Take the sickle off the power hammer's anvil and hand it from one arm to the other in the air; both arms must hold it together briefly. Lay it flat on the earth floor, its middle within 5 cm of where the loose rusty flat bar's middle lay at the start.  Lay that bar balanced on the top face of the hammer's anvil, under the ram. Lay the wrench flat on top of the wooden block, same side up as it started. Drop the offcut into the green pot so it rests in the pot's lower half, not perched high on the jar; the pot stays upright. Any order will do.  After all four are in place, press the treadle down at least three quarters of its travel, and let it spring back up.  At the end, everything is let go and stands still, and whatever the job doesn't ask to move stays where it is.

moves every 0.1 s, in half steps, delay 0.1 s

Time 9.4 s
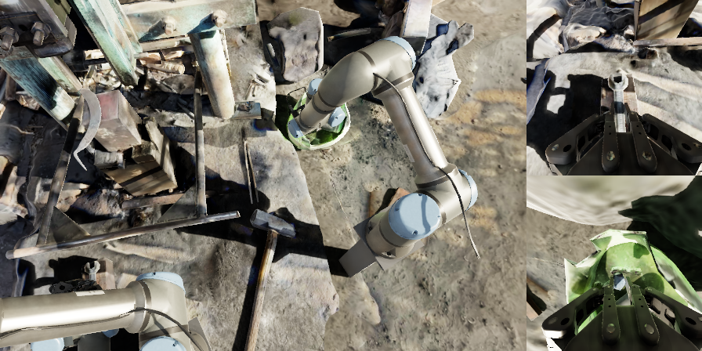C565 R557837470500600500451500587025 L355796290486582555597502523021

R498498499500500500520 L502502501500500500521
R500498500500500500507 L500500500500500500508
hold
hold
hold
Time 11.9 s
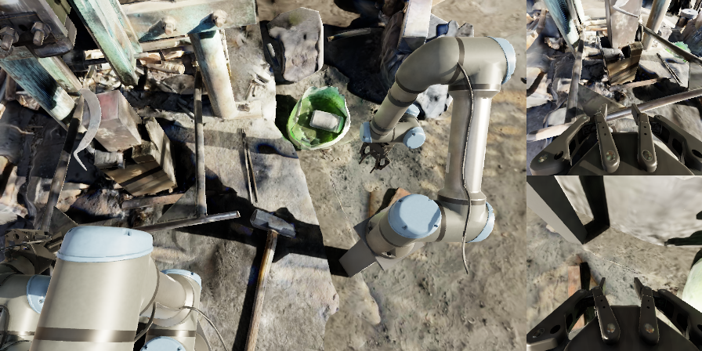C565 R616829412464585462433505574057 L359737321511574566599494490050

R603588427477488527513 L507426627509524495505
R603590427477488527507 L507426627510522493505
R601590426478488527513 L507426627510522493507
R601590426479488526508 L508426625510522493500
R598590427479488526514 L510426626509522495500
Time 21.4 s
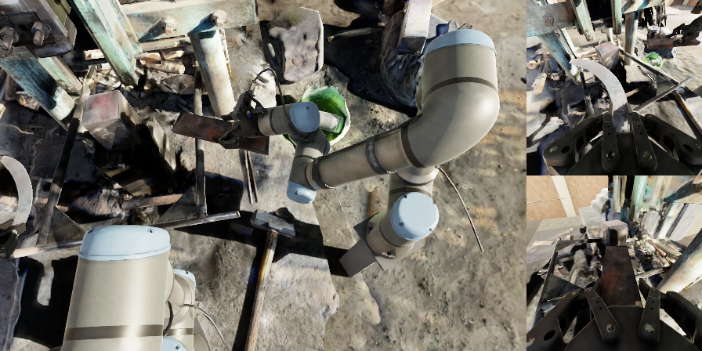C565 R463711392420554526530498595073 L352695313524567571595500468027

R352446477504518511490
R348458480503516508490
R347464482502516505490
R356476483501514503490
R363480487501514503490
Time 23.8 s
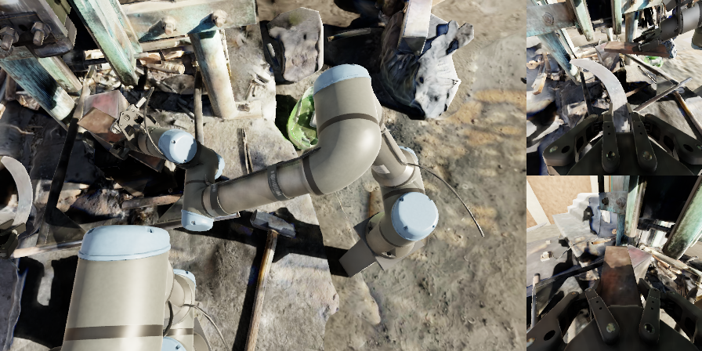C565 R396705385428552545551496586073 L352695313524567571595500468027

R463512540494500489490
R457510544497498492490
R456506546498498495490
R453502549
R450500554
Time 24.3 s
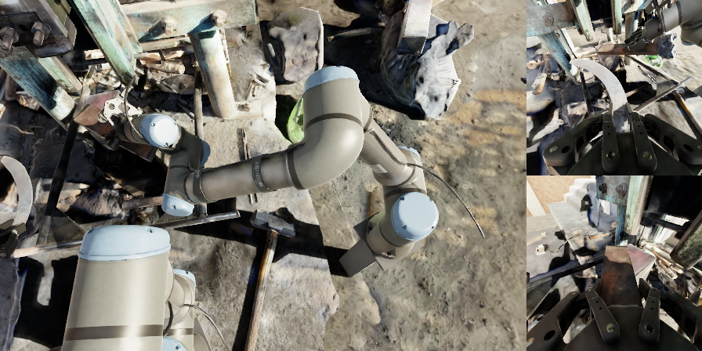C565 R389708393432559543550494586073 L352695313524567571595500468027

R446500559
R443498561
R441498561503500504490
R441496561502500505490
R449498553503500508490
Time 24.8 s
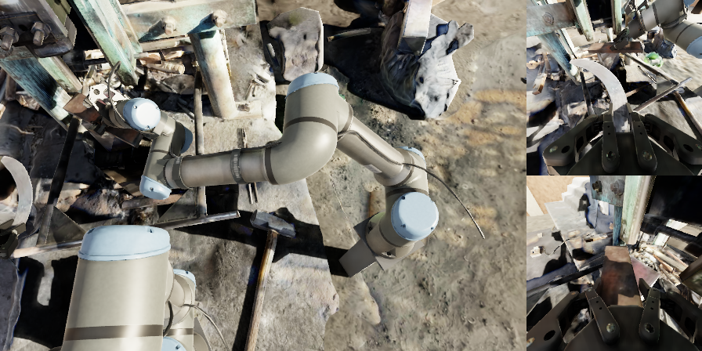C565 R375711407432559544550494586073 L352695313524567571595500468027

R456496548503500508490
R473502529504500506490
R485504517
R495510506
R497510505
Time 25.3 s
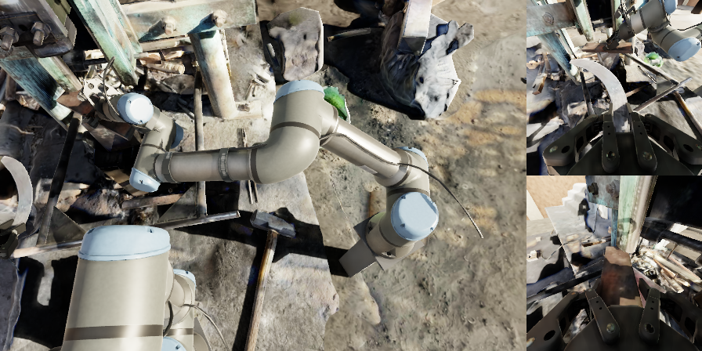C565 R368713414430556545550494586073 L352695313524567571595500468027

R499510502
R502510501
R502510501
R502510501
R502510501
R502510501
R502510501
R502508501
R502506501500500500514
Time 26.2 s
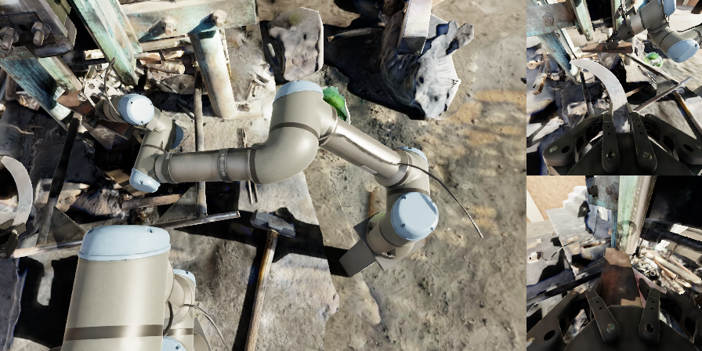C565 R367713415429554545550495586073 L352695313524567571595500468027

R502502501500500500514
R511486496501500498514
R518468491501500498508
R541446477495504497500 L524500509
R557436463491508496500 L548502516499502502490
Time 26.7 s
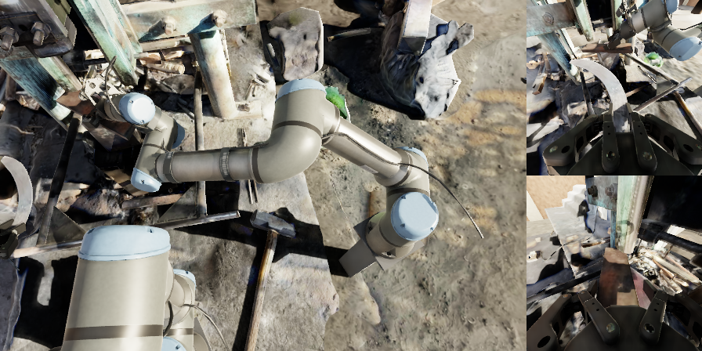C565 R370710414430555545551494586087 L352696313524567571595500468027

R587436446481516489486 L586504529
R606438435476522485486 L605506536497502501490
R621444422467528480479 L627506544497502501490
R622450418466532478491 L634506545496502503490
R617462411461536475491 L640506546
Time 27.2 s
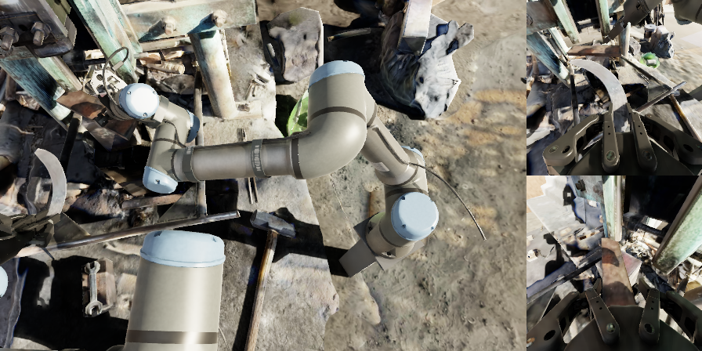C565 R391698401444570544563502577070 L373697321524568569594500466027

R611472409459538474500 L640508546496502503490
R603482407457538473500 L639508547
R598484409457538473500 L639508547495502502490
R595486410455538473500 L639506547
R594486407455540473500 L638506545496502503490
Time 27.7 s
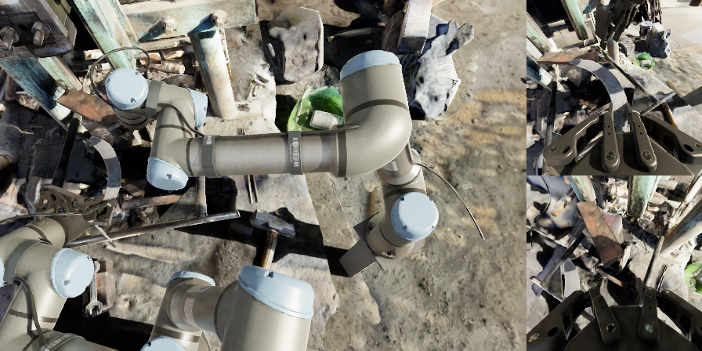C565 R416694380474592529585507553064 L405699331524570567594501465027

R590486412459538474500 L630508543497504501490
R586488416461536475500 L625508541
R569488433469528481500 L599506533497502501490
R557488445475522484500 L580504527
R531490472488512492500 L541502512
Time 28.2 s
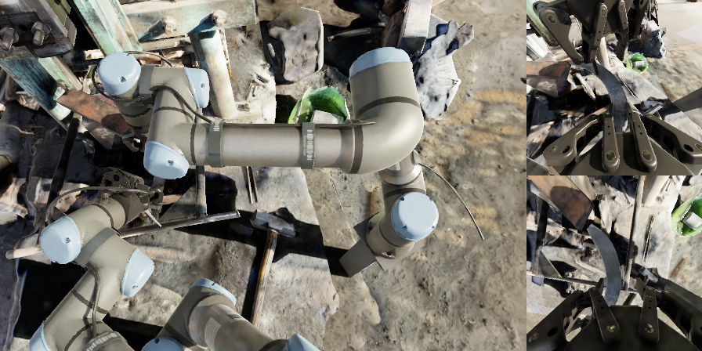C565 R435693362498600504596501526064 L433700341525572565593501463027

R512492488495506497500 L517502506
R500494500
R500496500
R502496501
R502496501
R501496498
R501496498
R501494498
R501496498
R501496498
R501494498
R501496498
R501496498
R501494498
R501496498
R501496498
R501494498
R501496498
R501496498
R501494498
R501496498
R501496498
R501494498
R501496498
R500510500
R498526499500500504500
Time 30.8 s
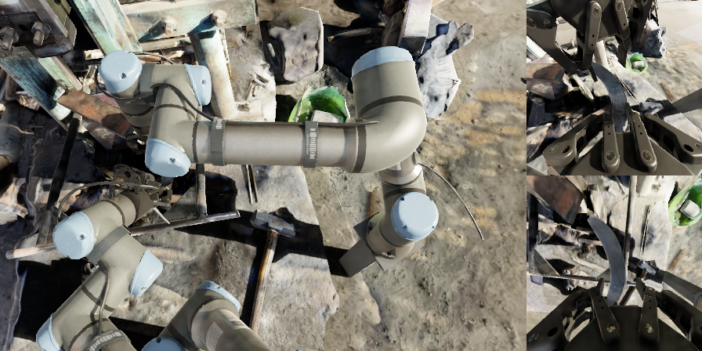C565 R438693360501600500597499523064 L436701342524572565593501463027

R500536500
R500536500
R500528500
R500524500
R500514500499500502460
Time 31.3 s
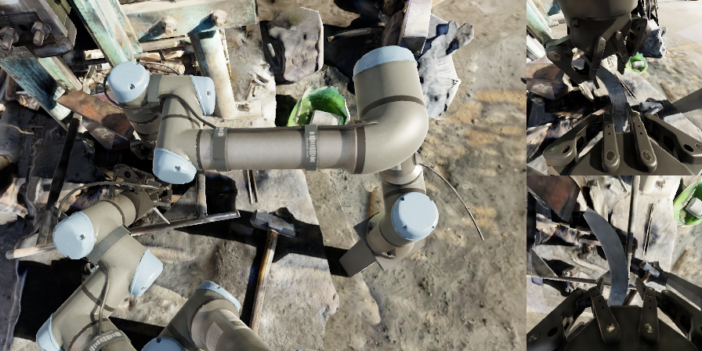C565 R437700360499600500597501523064 L436701342524572565593501463027

R500506500499500502460
R501500498499500502460
R503496499500500500460
R503496499500500500464
R502496501500500500468
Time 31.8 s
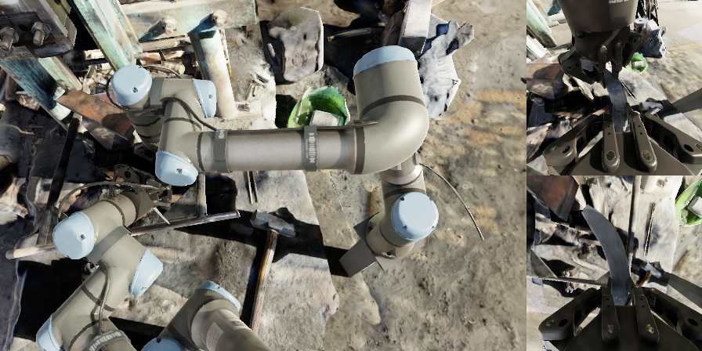C565 R437702360498600500597502523031 L436701342524572565593501463027

R500496500500500500469
R500496500500500500469
R500496500
hold
hold
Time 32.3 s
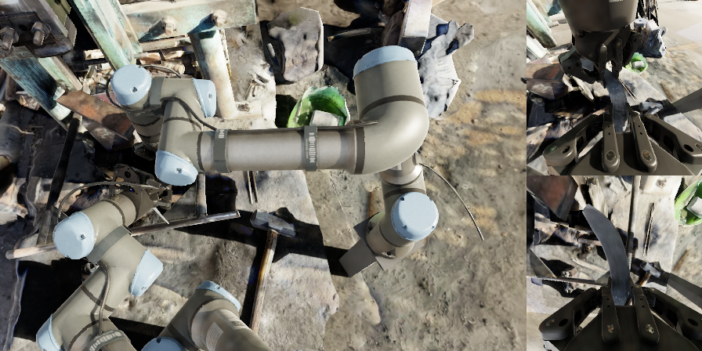C565 R437702360499600500597501523031 L436700342525572565593501463027

hold
L498500499500500500534
L499500497500500500534
L501500498500500500534
L503500499500500500525
R513512510 L497486488500500500513
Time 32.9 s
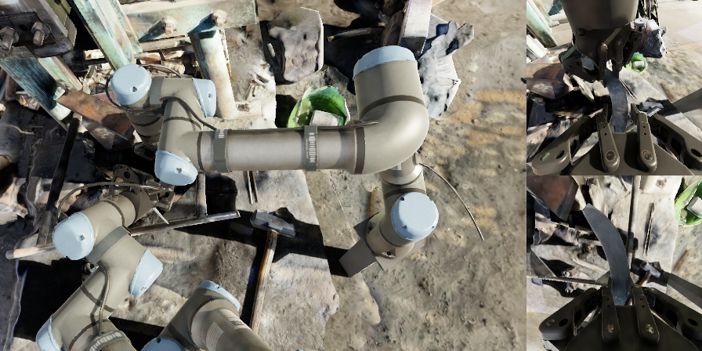C565 R437701360499600500597501523031 L436700342524572565593502463054

R526526521 L492472474
R557544538 L463468461493496501500
R578552545 L439476456484490501500
R607560554 L400504453471480502500
R619564558 L380526455463474503500
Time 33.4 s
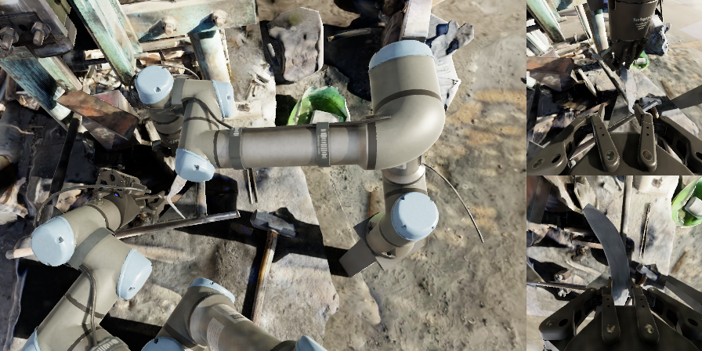C565 R448710367499600500597501523031 L428696334521577561595500467060

R627566559 L379564461453470502483
R627566559 L394582466449468505483
R627568555 L418606473447466504465
R627570555 L430612476446464506480
R625572550 L439620480449466505464
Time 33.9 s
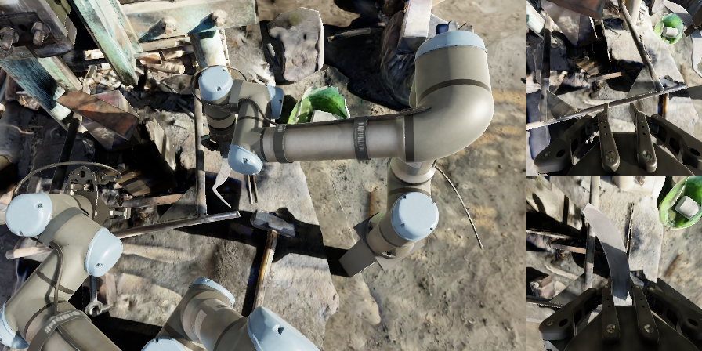C565 R477725380499600500597501523031 L404712326506595531600496493036

R627576549 L441620479449466505479
R626580541 L455614483463476503476
R627582540 L469608490475482502490
R626584533 L486586496489492499493
R625586530 L496568498494496499500
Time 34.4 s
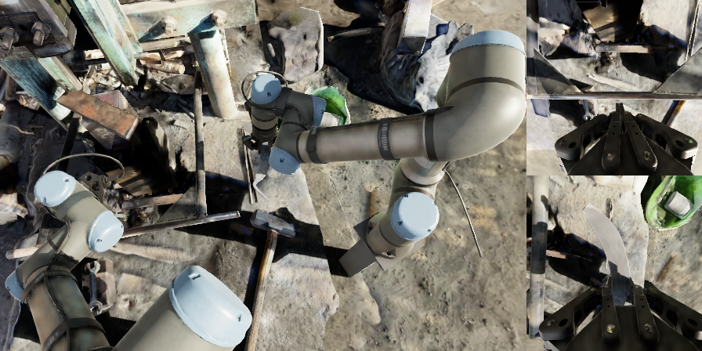C565 R505743390499600500597501523031 L393738322500600502599500515001

R623588525 L503534499
R624592523 L503516499
R625594521
R625594521
R625594521
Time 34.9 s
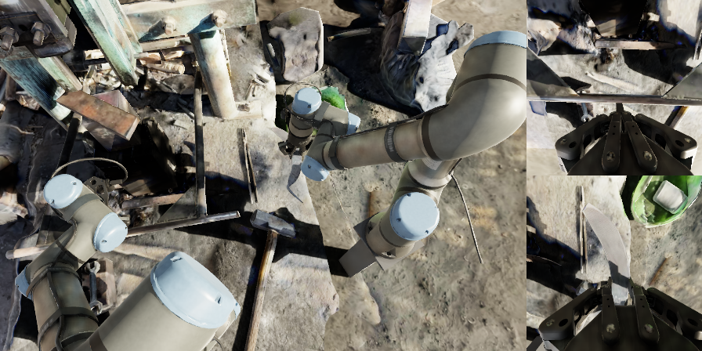C565 R533764396498600500597502523031 L392744322500600500599500516001

R625594521
R625594521
R624594518
R624594518
R626594519
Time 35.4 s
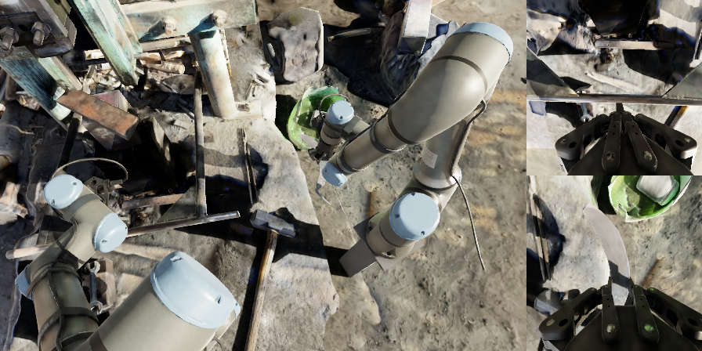C565 R561785401498600500597502523031 L393744322500600500599500516001

R626594519
R627594517
R625594516
R624592518
R623592520
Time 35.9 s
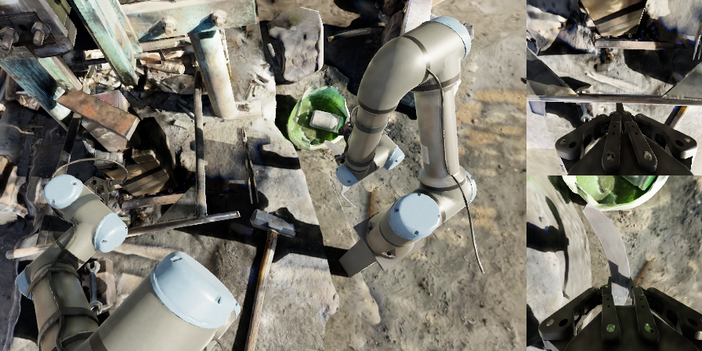C565 R590806406498600500597502523031 L393744322500600500599500516000

R624594518499500497490
R622594517
R623594516
R621596506
R620600494
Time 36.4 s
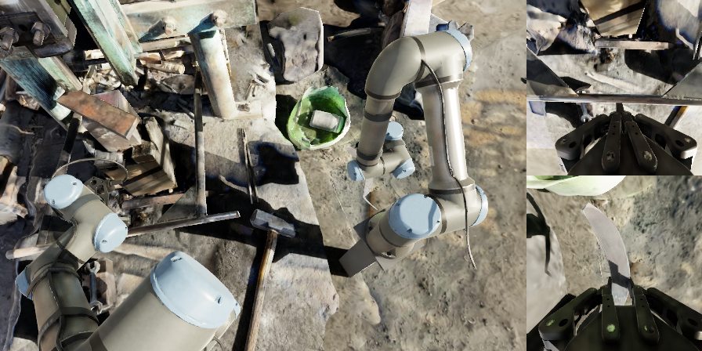C565 R615825411499600500597501523031 L393745322500600500599500516000

R615602476
R613602467
R603604449
R599604440
R591604428
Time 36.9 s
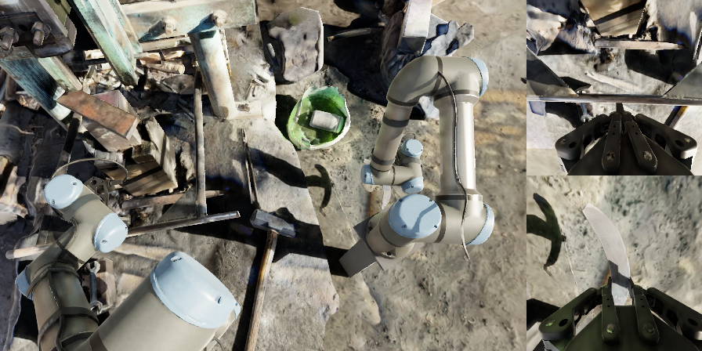C565 R643851405499600500597501523031 L393745322500600500599500516000

R591602423
R577602430
R567604441
R535592468
R515580483
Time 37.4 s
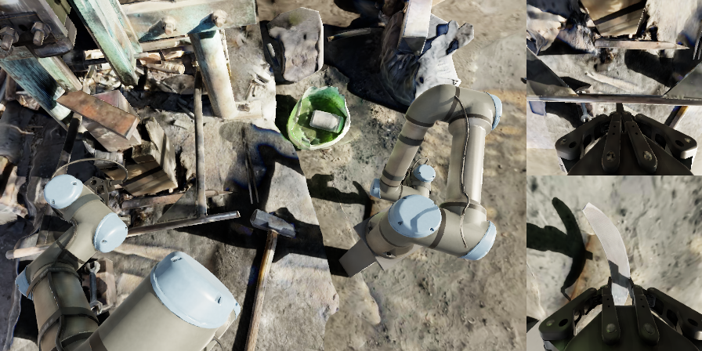C565 R661874390499600500597501523031 L393745322500600500599500516000

R497554496
R499540497
R499518497500500500524
R499508497500500500524
R497500496500500500524
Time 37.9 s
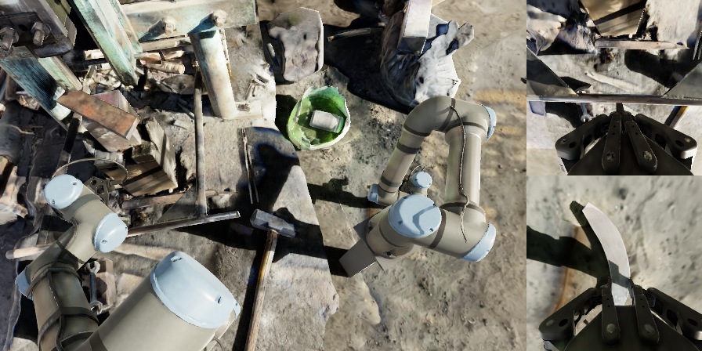C565 R662884390500600500597500523031 L393745322500600500599500516000

R497500496500500500519
R498500495500500500507
R498500495
R498500495
R498500495
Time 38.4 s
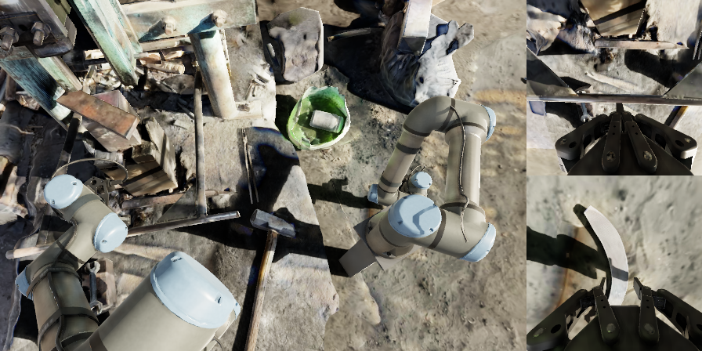C565 R662884390500600501597500522055 L393745322500600500599500516000

R498500495
R498500495
R499500497
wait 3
R500480500 L501516503
R500458500 L501530503
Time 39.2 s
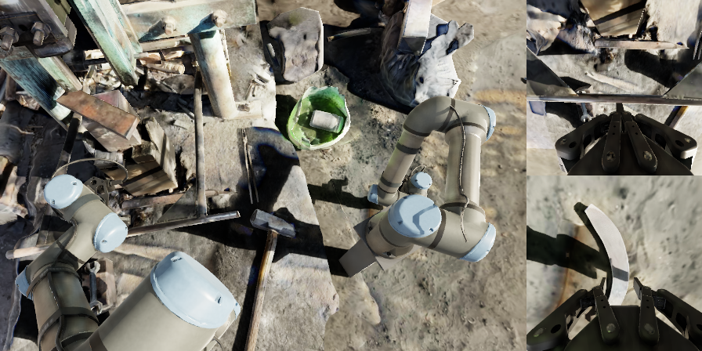C565 R662884389500600500597500523055 L393745322500600500599500516000

R500418509500500500511 L501534503
R500394520500500500511 L499528502
R497374525500500500525 L499520502
R496370527500500500515 L500518500
R498388523500500500522 L503516499
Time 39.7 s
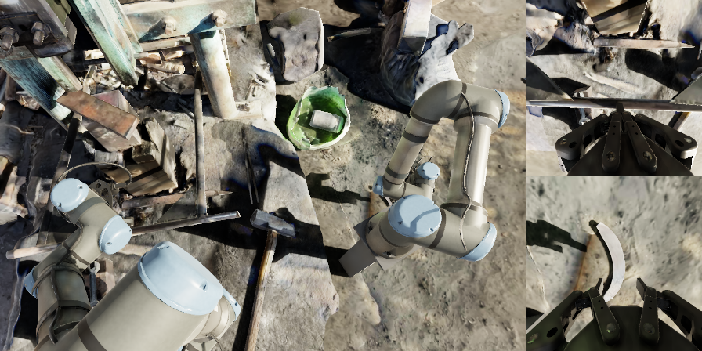C565 R661864391499600499597501523071 L393751322500600500599500516000

R500410520500500500511 L503520499
R501452512503500499508 L504526497
R499478506 L503534495
L503544495
L503552493
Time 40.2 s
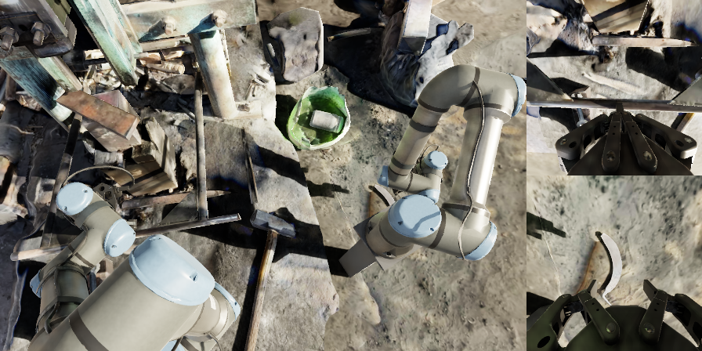C565 R661849394500600500597500523087 L393756322500600500599500516000

L505560494
L505566494
L505568494
L504568495
L504558495
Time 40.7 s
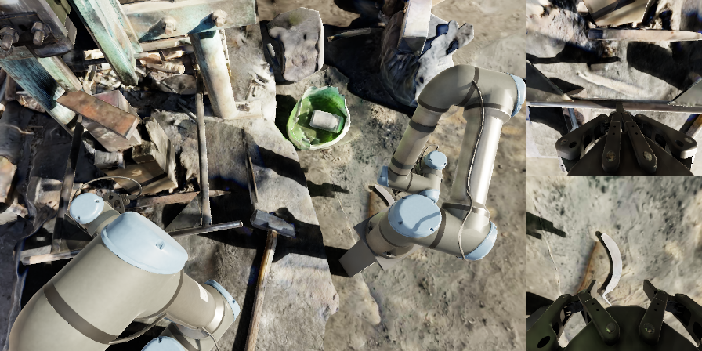C565 R661849394500600500597500523087 L394770321500600500599500516000

L504552495
L504540497
L504534497
L501518498
L501508498
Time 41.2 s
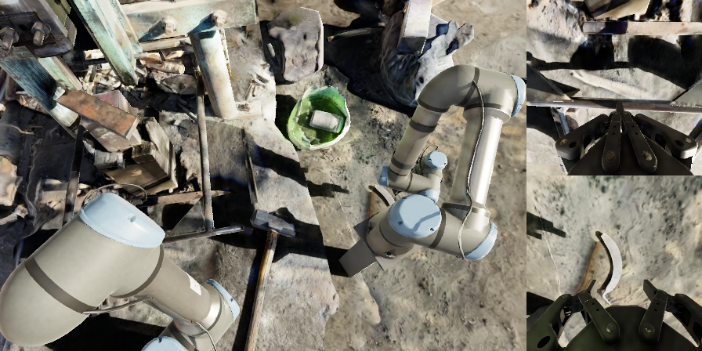C565 R661849394500600500597500523087 L394780320500600500599500516000

hold
hold
L501488498
L500476500
L497452501
L495438502
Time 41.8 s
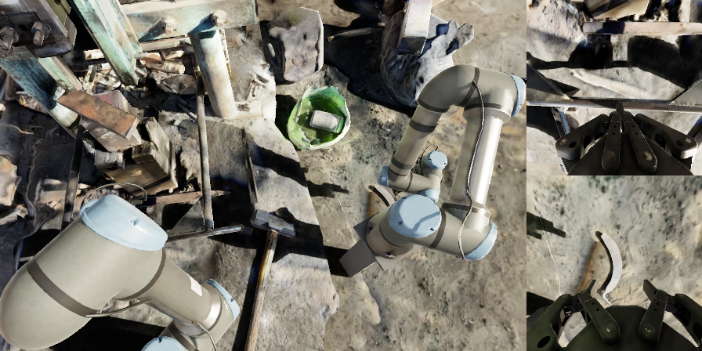C565 R661849394500600500597500523087 L395778320500600500599500516000

L494424504
L494422504
L494418504
L495418506
L495418506
